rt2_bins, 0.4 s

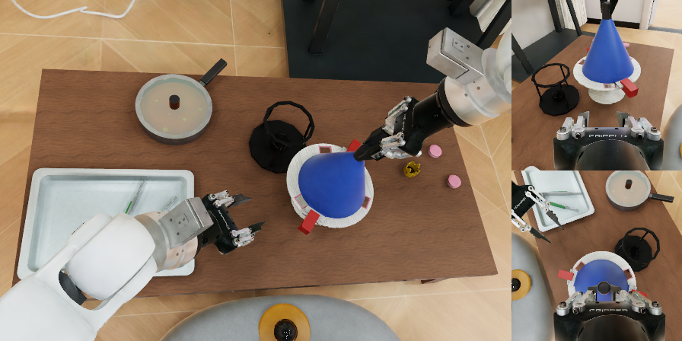R 443 -114 490, 9 29 -95, 92 -38 -3, 21. L 382 56 384, 37 -71 -60, -90 -42 -6, 45. Camera 158 198 1068, 39 -20 -90, -10 -98 18

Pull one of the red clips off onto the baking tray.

0 119 120 120 125 129 69 255 135 110 120 162 152 90 143
